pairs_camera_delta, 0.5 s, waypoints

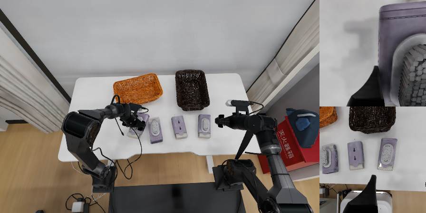R 298 66 807, -19 3 98, 98 7 19, 75. L -125 112 977, 22 45 87, 91 22 -34, 71. Camera 1014, 1 -50 -87

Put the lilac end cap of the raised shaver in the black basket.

R: position x=-114 y=-39 z=+23 rotation rx=-3.8 ry=-19.1 rz=+14.8 grip=-1 | L: position x=+99 y=-21 z=-66 rotation rx=+1.6 ry=+23.7 rz=+2.3 grip=-41
